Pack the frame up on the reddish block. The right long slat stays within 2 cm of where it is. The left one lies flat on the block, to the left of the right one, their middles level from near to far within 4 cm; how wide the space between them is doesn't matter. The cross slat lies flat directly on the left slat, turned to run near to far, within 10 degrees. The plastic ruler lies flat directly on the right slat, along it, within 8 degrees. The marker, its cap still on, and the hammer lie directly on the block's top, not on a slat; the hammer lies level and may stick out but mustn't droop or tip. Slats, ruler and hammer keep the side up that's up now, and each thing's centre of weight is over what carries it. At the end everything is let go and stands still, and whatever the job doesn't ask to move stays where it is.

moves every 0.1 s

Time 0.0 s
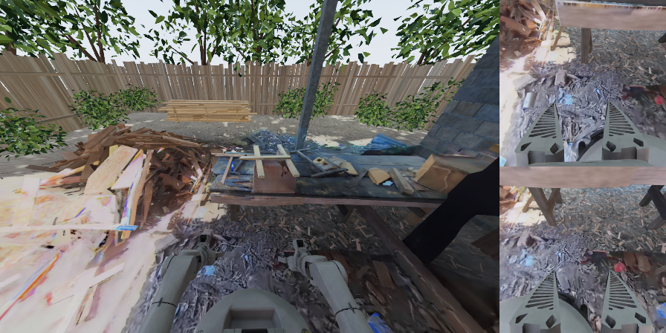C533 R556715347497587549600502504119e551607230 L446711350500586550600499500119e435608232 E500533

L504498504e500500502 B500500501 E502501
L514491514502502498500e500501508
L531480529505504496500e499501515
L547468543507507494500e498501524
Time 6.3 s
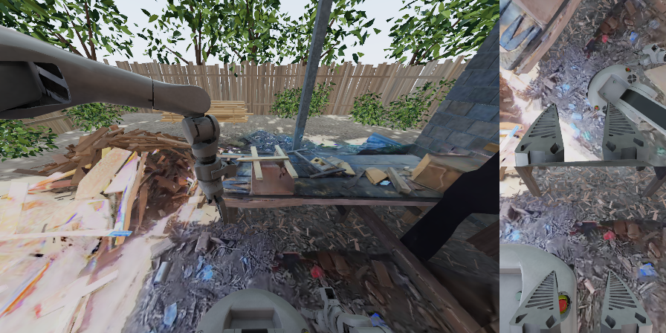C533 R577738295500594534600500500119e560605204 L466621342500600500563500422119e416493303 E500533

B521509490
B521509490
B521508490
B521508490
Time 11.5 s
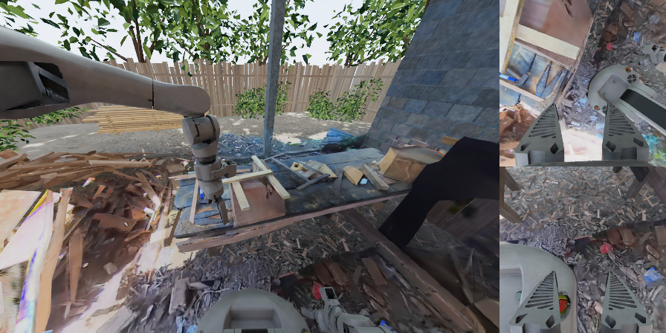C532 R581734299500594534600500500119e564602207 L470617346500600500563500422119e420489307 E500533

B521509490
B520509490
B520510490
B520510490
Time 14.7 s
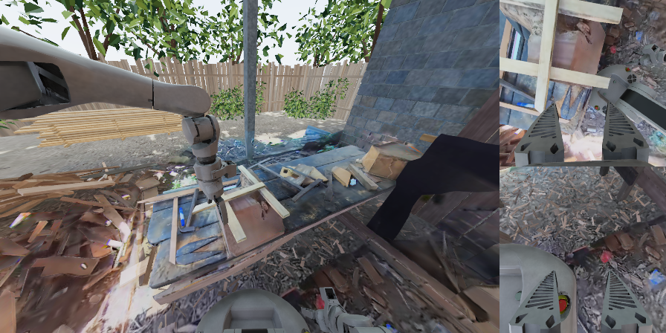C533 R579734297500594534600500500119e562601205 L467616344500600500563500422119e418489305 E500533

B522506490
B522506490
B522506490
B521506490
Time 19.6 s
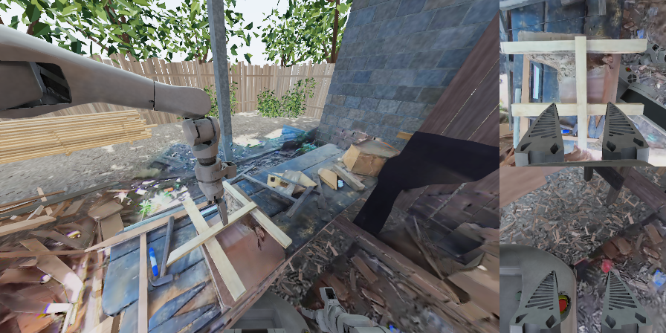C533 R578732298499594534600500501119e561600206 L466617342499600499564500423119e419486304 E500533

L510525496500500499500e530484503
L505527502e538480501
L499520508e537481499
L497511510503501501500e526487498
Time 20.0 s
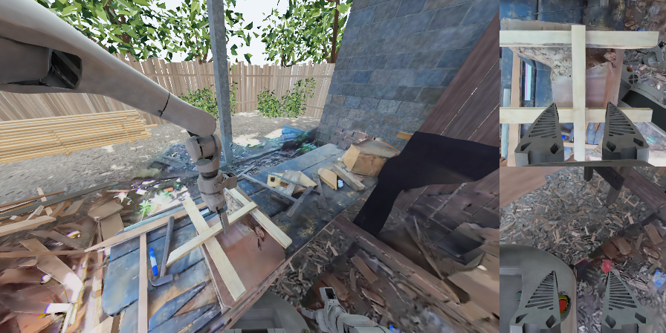C533 R578732298499594534600500501119e561600206 L466628342500600499564499424119e430481305 E500533

L499502507e512494498
hold
hold
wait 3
L500504501500500499494
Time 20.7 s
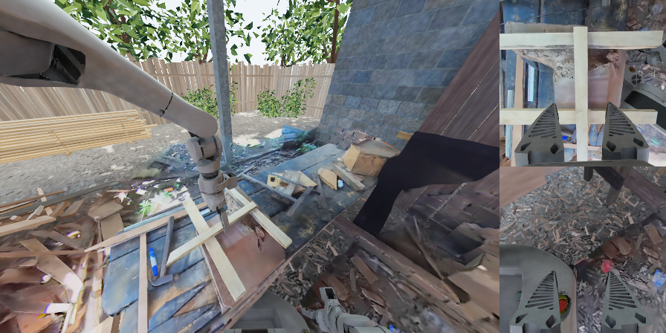C533 R578732298499594534600500501119e561600206 L466628343499600500564501423117e433480305 E500533

L501508501500500499494
L501511500500500500488
L500512501500500501488
L500513501500500500488
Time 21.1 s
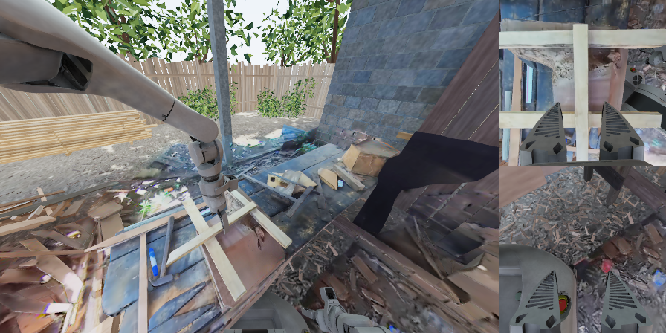C533 R578732298499594534600500501119e561600206 L467632343500600500564501423099e433482306 E500533

L500513500500500500488
L499511501500500500488
L499510502500500500488
L499510502500500500488
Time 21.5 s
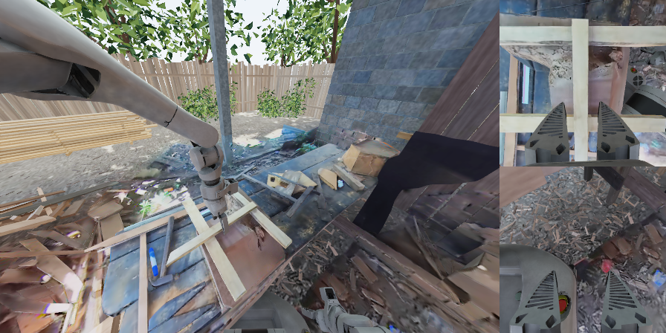C533 R578732298499594534600500501119e561600206 L467636343500600500565500424078e434484308 E500533

L498510501500501501488
L498507502500501501488
L499504502501500500488
L499502502501500500488
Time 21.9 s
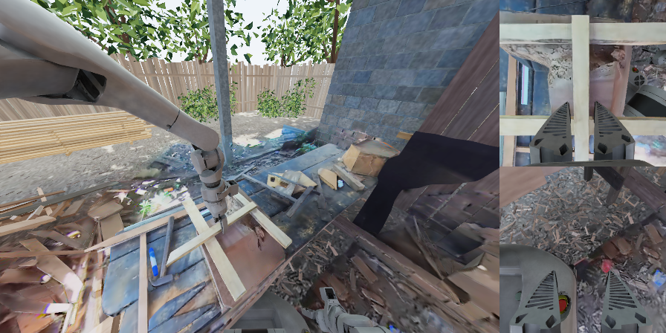C533 R578732298499594534600500501119e561600206 L467638343500600500564500424057e434486309 E500533

L499501500500500500488
L499500501500500500488
L499500501500500500488
L499500500500501500488
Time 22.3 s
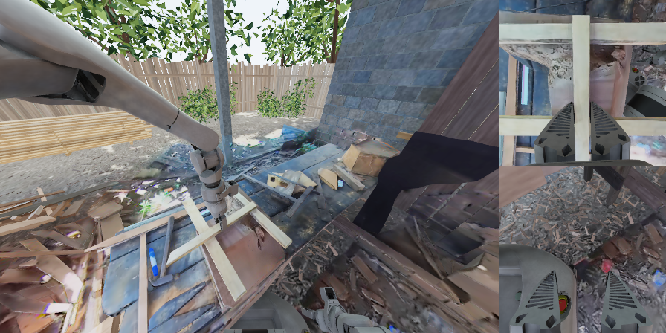C533 R578732298499594534600500501119e561600206 L467638344500600500564500424038e434486309 E500533

L499501500500501500488
L500501500500500500488
L500500499500500500494
L500500499500500500494
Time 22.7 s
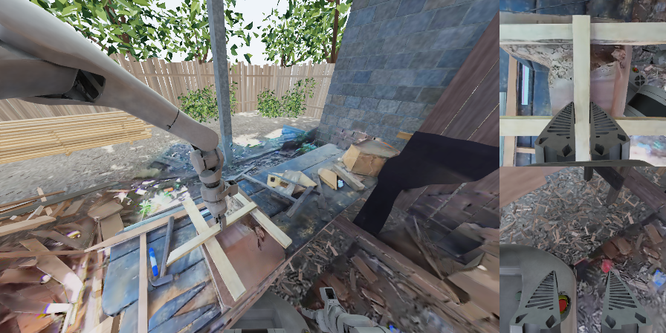C533 R578732298499594534600500501119e561600206 L467638344500600501564501423037e434486309 E500533

L500494499500500500494
L500488499500500500504
L501488500
L502487500
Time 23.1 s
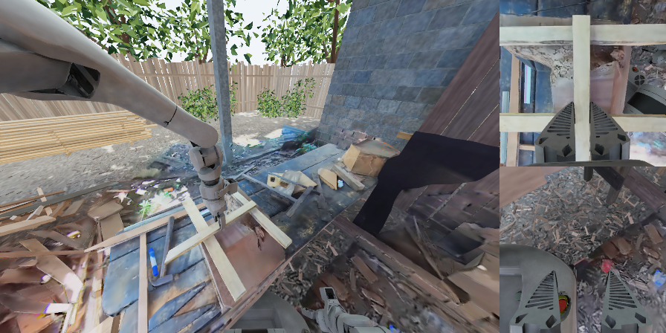C533 R578732298499594534600500501119e561600206 L466635344499600501564501423037e433484308 E500533

L502485500
L503487500
L503493500
L502497499
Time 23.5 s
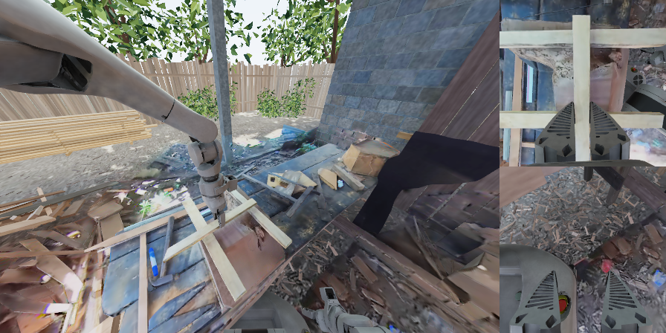C533 R578732298499594534600500501119e561600206 L466631344499600501564501423037e433482306 E500533

L502498499
L502498499
L502498499
L502498499
L502499499
hold
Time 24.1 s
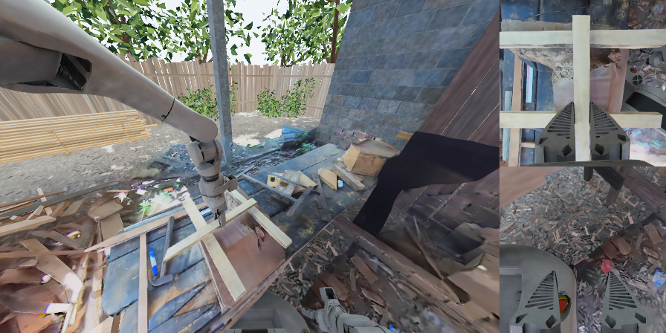C533 R578732298499594534600500501119e561600206 L466631344500600501564501423037e433481306 E500533

L496500497500507500500
L490500494500514500500
L489500495500512500500
L490500494500512500500
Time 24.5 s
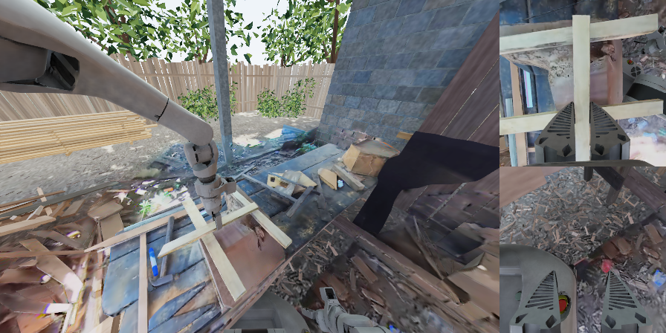C533 R578732298499594534600500501119e561600206 L464631341500600500551500414037e429481305 E500533

L487501494500515501500
L490501495500512500500
L491500495501512500500
L489500495501515500500
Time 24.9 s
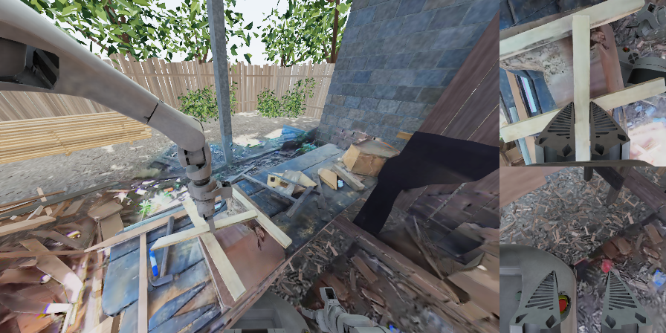C533 R578732298499594534600500501119e561600206 L459631338499600500534500406037e426480303 E500533

L492500495500512500500
L492500496500513499500
L489501495501516499500
L493500496501512500500
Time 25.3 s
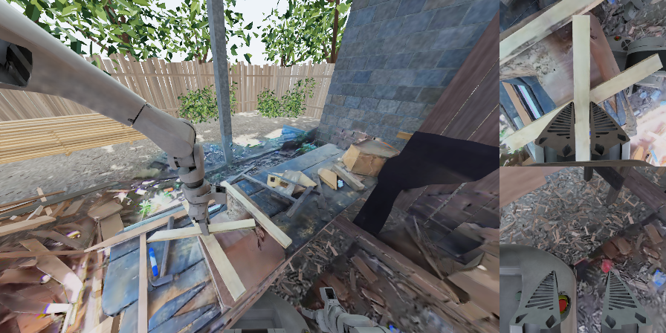C533 R578732298499594534600500501119e561600206 L455632336500600500515500401037e422478300 E500533

L497500498500513500500
L495501499500518500500
L497501498500520500500
L499500499501520499500
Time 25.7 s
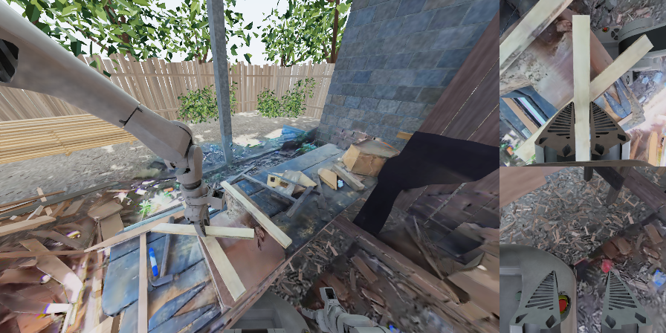C533 R578732298499594534600500501119e561600206 L453632335500600500491500400037e422477299 E500533

L500500500501520499500
L501500500500520500500
L500501501500520500500
L500501500500520500500e495502499
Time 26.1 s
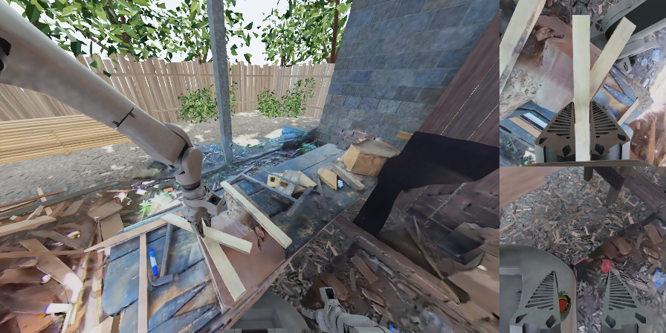C533 R578732298499594534600500501119e561600206 L453632335500600500463500407037e423476298 E500533

L500501501500520500500e493503499
L501502499500519499500
L500503499500519499500
L501501501500520500500
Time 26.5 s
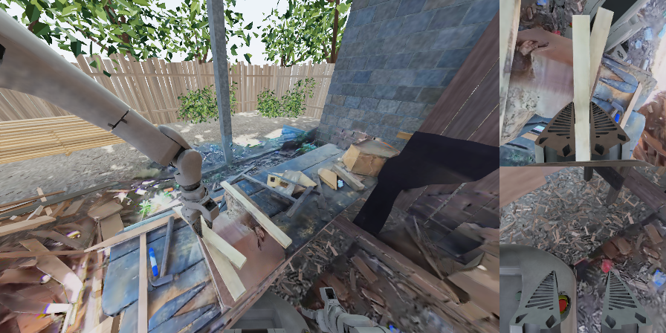C533 R578732298499594534600500501119e561600206 L453633335501600500439501421037e421477298 E500533

L500501501500520500500
L499501501500520500500e493505501
L499503501500514500500e489508501
L501506500500506500500
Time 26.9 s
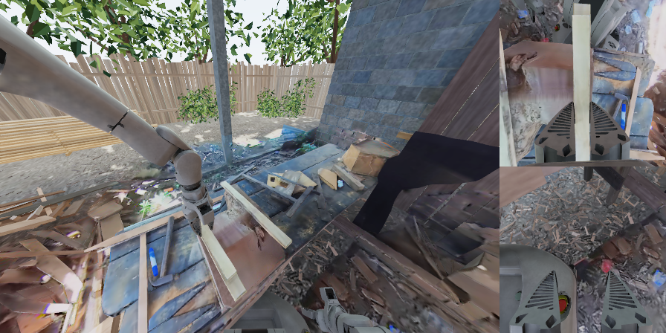C533 R578732298499594534600500501119e561600206 L453633335500600500423501436037e420478299 E500533

L500508499
L499509501
L499509502e491511504
L499509502e489512503
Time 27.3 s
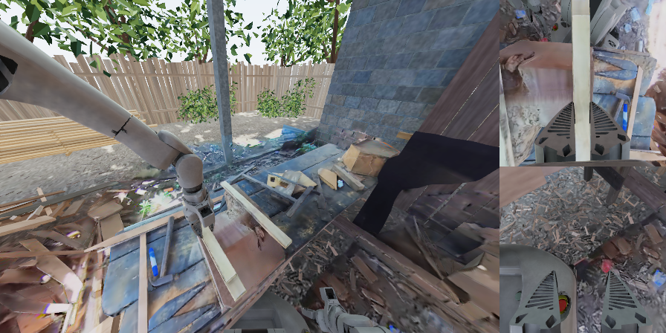C533 R578732298499594534600500501119e561600206 L453636335500600501422500437037e418481300 E500533

L499507499500500500518
L499503499500501500518
L499501500500501500512
hold
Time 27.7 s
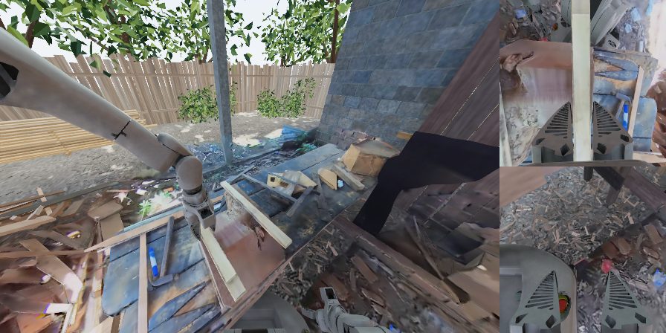C533 R578732298499594534600500501119e561600206 L453637335500600500422501437053e417482300 E500533

hold
hold
hold
L499495500
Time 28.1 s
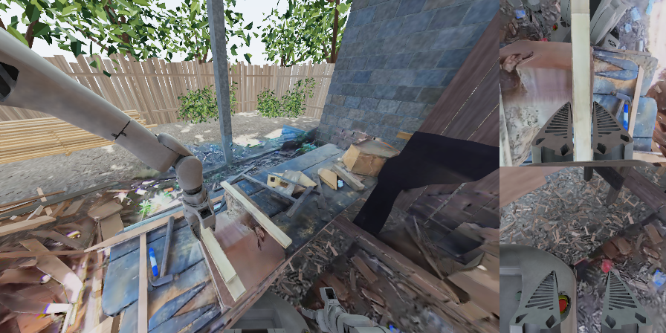C533 R578732298499594534600500501119e561600206 L453637335500600500422500438053e417482300 E500533

L500488500
L501484501
L502484500
L502487499e489498492
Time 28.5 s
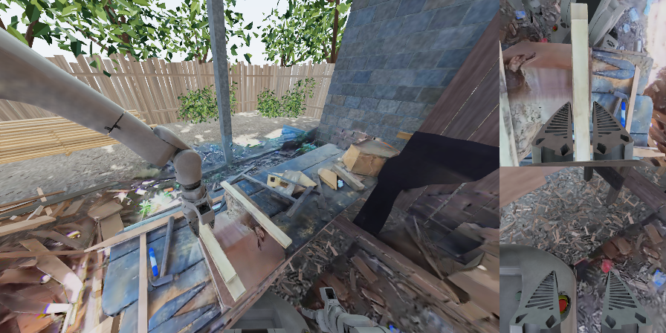C533 R578732298499594534600500501119e561600206 L452632335500600500422500438053e416479298 E500533

L502486499500500499495e488499491
L501486500500500499495
L501484501
L502484501
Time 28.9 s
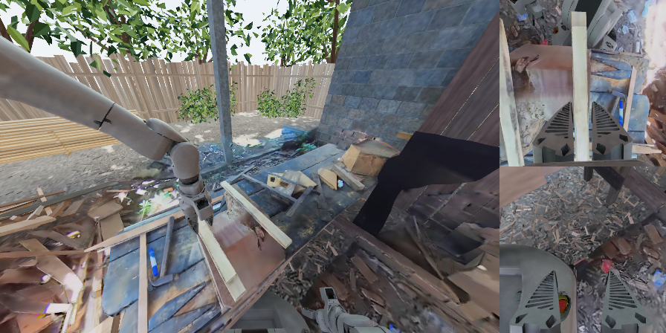C533 R578732298499594534600500501119e561600206 L452627335500600500421500438048e412478294 E500533

L502490500
L503496500e496501498
L502499498
hold
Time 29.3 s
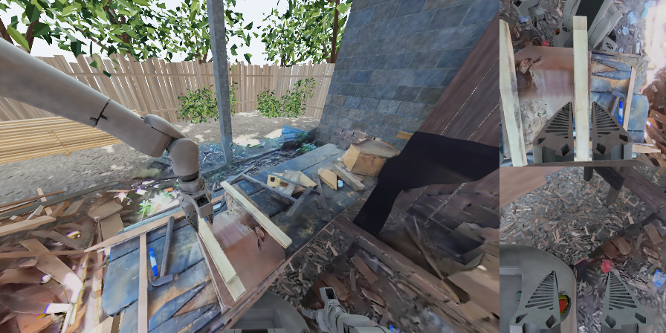C533 R578732298499594534600500501119e561600206 L453625335501600500422501438048e411478293 E500533

hold
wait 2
L500499503e499500500
L500498509501503498500e494503498
L498496517502506496500e486507496
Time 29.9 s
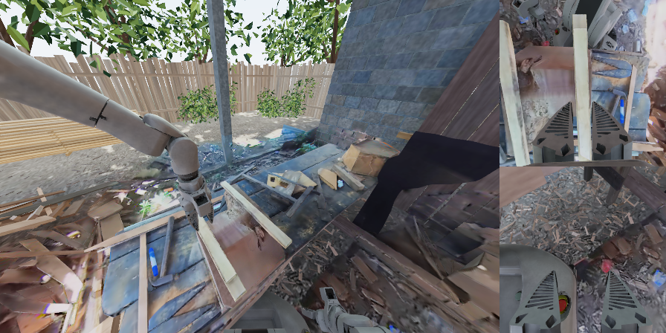C533 R578732298499594534600500501119e561600206 L452624337502600501420502441048e410479293 E500533

L493495521503508495500e480512493
L484495522503510495500e476515491
L473497520502511496500e473518490
L460500516501511499500e473521488
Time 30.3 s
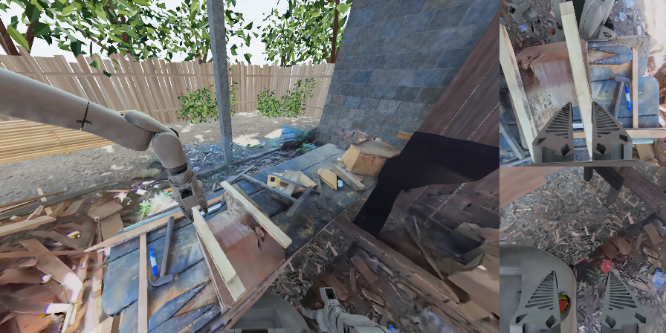C533 R578732298499594534600500501119e561600206 L443623346507600505412508454048e401485289 E500533

L450504509500510501500e473522487
L443508501499509502500e475521485
L441510493498507503500e478520485
L445510488497506504500e482517486
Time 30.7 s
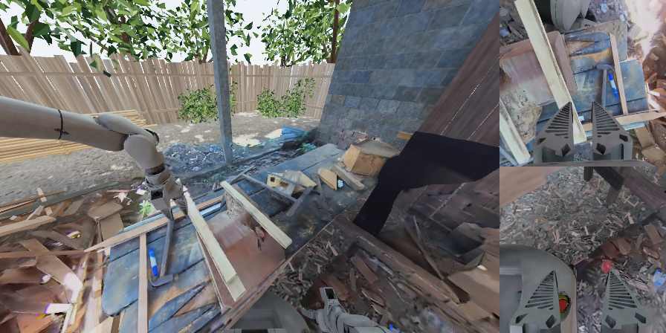C533 R578732298499594534600500501119e561600206 L421626346503600503406503466048e392492284 E500533

L456509487497504503500e487514489
L473506491498502502500e492509493
L490502496e496504497
L498501499
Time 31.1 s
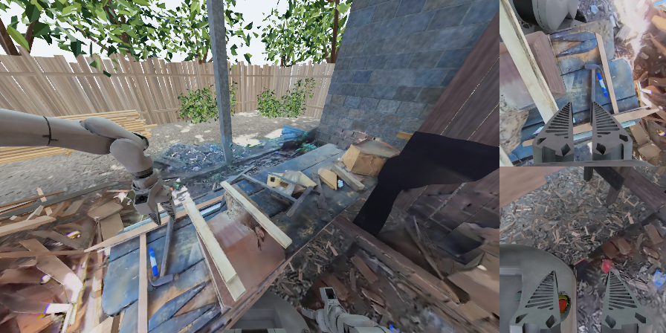C533 R578732298499594534600500501119e561600206 L411628343500600500405500469048e389496282 E500533

hold
hold
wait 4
L498505501e499503501
L493521503500499499500e500510506
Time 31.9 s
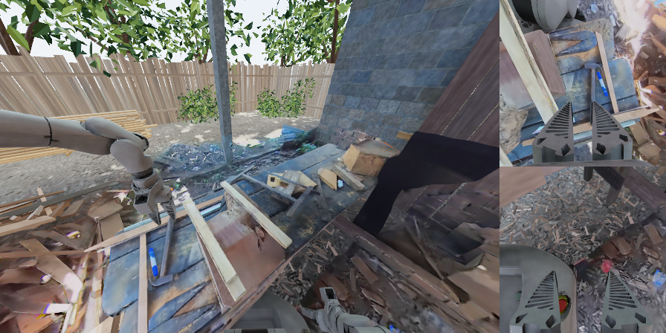C533 R578732298499594534600500501119e561600206 L410630344500600501405500469048e389497282 E500533

L486541503500498499500e500519513
L479558500e501528517
L475568495e501534518
L473572486e501537516
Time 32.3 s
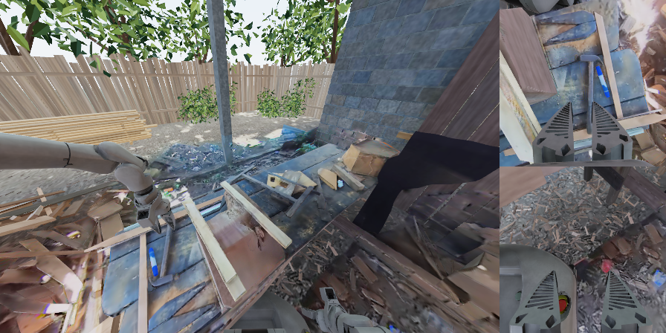C533 R578732298499594534600500501119e561600206 L402651345501600502405501468048e389507288 E500533

L474567480e501535512
L479554480e501529509
L487534485498500500500e501519505
L495515493e501509503
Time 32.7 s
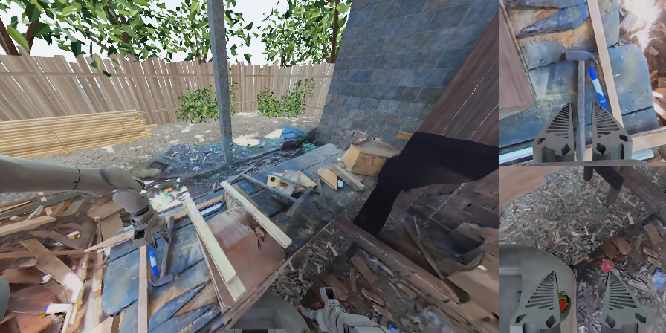C533 R578732298499594534600500501119e561600206 L395669340501600500405501468048e389517291 E500533

L499505496
hold
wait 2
L501506501500501500500
L502512501
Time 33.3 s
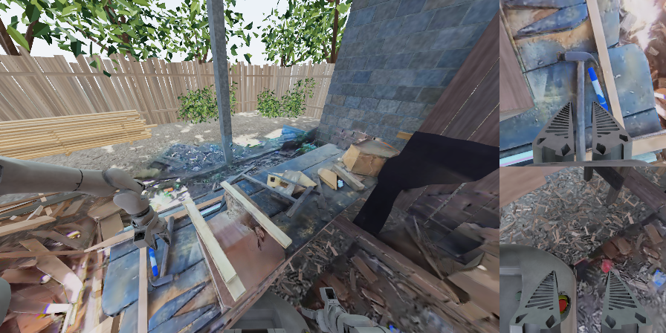C533 R578732298499594534600500501119e561600206 L395671339501600500405501468048e390519292 E500533

L502515502
L501515503
L501514502501501501500
L501513502
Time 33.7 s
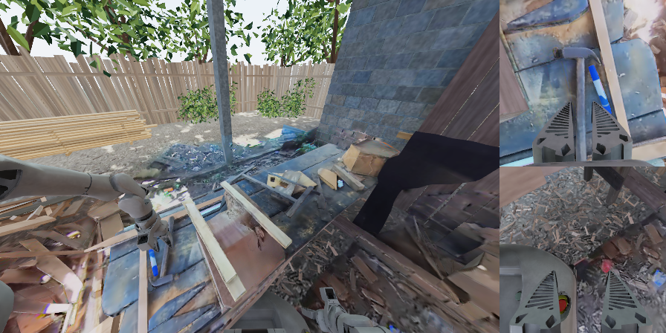C533 R578732298499594534600500501119e561600206 L395677340500600500405500469048e392522295 E500533

L502512501
L501512501
L500513501
L500508502500500500460
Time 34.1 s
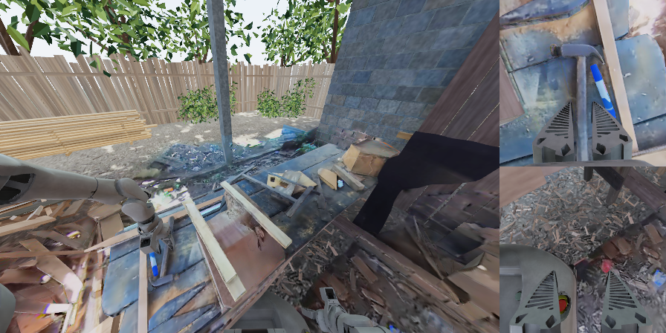C533 R578732298499594534600500501119e561600206 L395682340500600500405500469038e393525297 E500533

L500503502500500500460
L501500502500500500473
L501500501500500499474
L501500501500500499474
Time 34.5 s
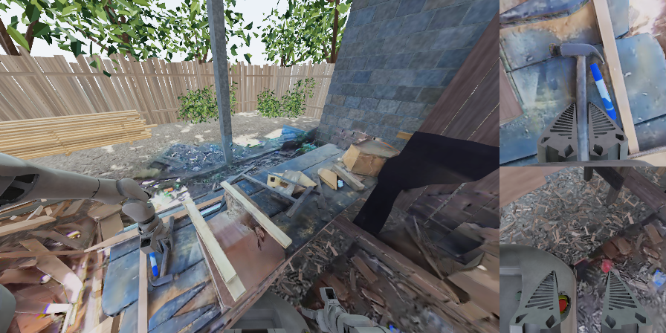C533 R578732298499594534600500501119e561600206 L395682340500600500405500470027e394525298 E500533

L501500501500500500474
L501494501
L501488501
L501484501
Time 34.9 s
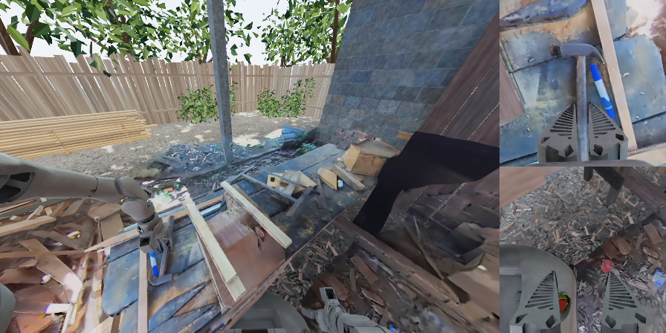C533 R578732298499594534600500501119e561600206 L395680340500600500405500470027e393524297 E500533

L501484502
L501484502
L502484502
L502483501
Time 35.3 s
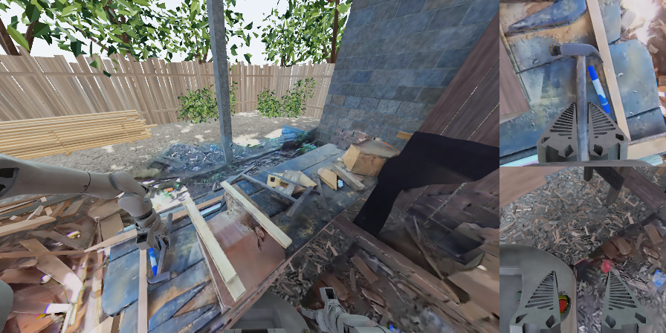C533 R578732298499594534600500501119e561600206 L395674340500600500405499470027e391520294 E500533

L503484501
L503490502
L503496502
L502499501
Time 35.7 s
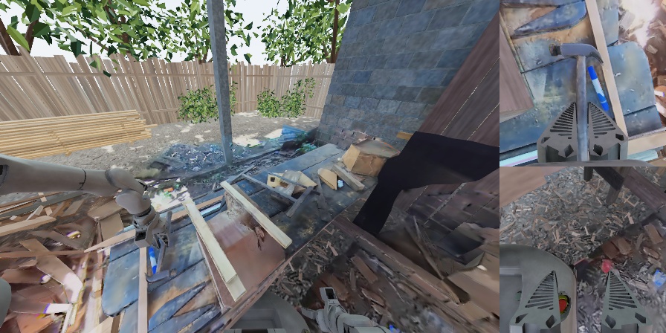C533 R578732298499594534600500501119e561600206 L395671340500600500405500470027e390518293 E500533

L502499500
L502499500
L502499500
L502499501
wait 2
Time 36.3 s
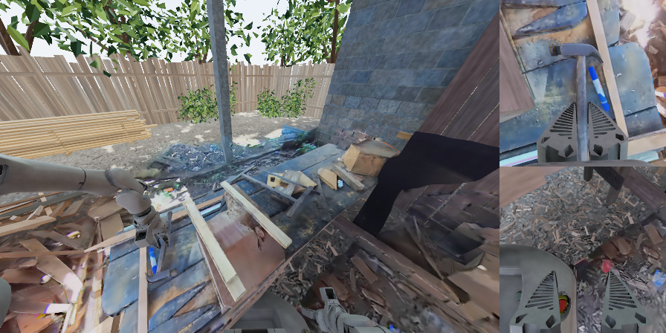C533 R578732298499594534600500501119e561600206 L395671340500600500405500470027e390518293 E500533

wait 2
L502494502e499496498
L508478507501499500490e498487495
L517458512501498500490e498475492
L524440516e498466488
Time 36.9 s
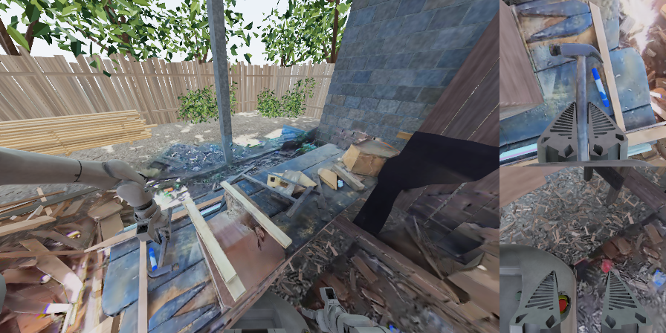C533 R578732298499594534600500501119e561600206 L400660342500600499405500468027e390512291 E500533

L526430514e497462484
L526428509e497462480
L524432504e497466479
L519444501502502500490e498473481
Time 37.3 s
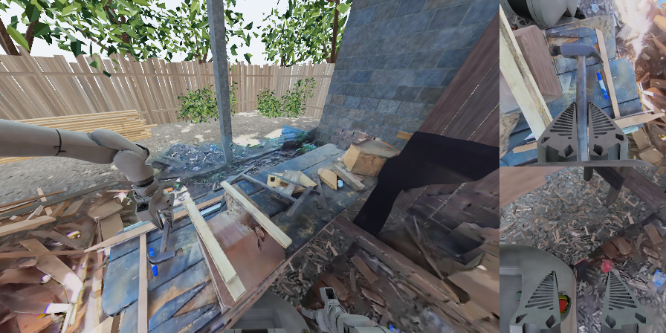C533 R578732298499594534600500501119e561600206 L409635342500600499405500468027e389499284 E500533

L512464501e499484487
L505484502e499494495
L501496500
hold
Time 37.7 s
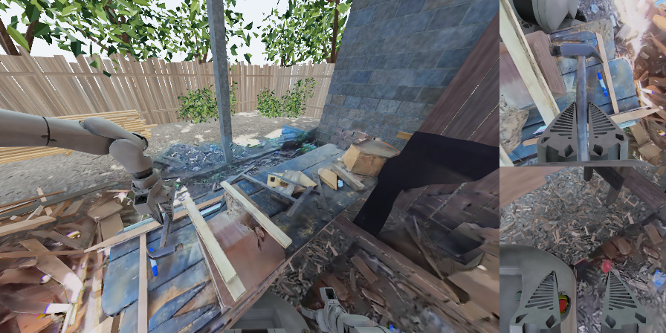C533 R578732298499594534600500501119e561600206 L411628343500600501405500469027e389495282 E500533

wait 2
L505498503e503498504
L518494513501499499490e510493511
L535490525502496498490e520487520
L552488532503494498490e531482528
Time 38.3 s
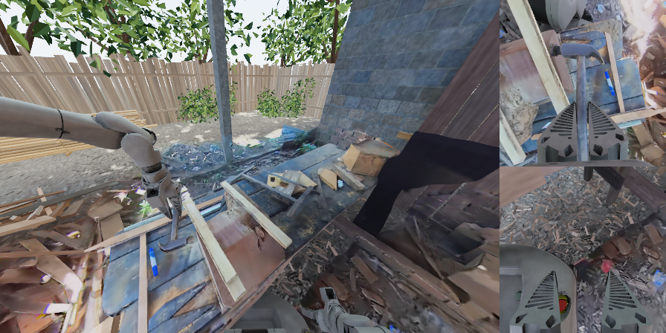C533 R578732298499594534600500501119e561600206 L422624350503600503406504465027e394492287 E500533

L566490533503493498490e540480533
L578494527502493499490e549482535
L583501517501493500490e556485535
L583509504499493501490e561489533
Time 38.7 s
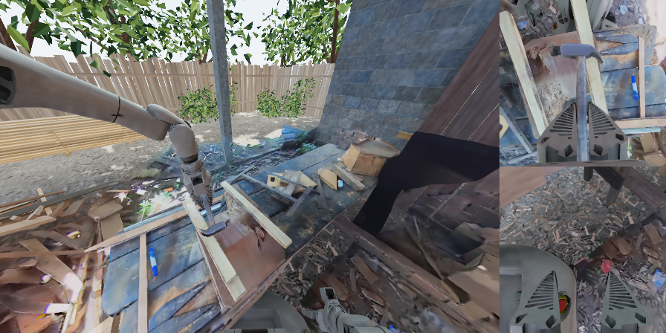C532 R577732297500594534600500499119e559599205 L454621361506600505411508456027e412485302 E500533

L576515492497493502490e562495528
L565520483497493503490e558499522
L551521478497494504490e551502516
L536518478497497504490e540504511
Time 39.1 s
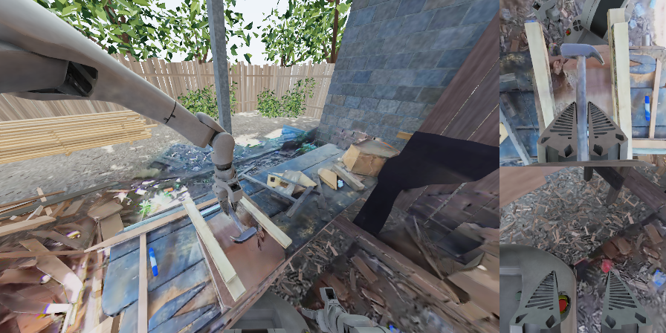C532 R577732297500594534600500499119e559599205 L479627355502600501415503447027e433484310 E500533

L521513486498498503490e525504506
L508507494e511502503
L501503499
L500501501
